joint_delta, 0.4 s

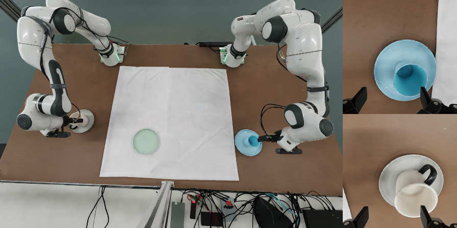R joints -6 32 -2 -91 -3 107 -6, 600 -618 141, -29 -4 -96, 2 -100 3, 84. L joints 4 38 5 -86 -12 122 14, 699 610 140, 0 -13 -99, 2 -99 13, 88. Camera 861 54 1068, -33 -3 -94, -3 100 -2

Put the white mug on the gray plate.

R500493500494499495500505 L500500500500500500500501
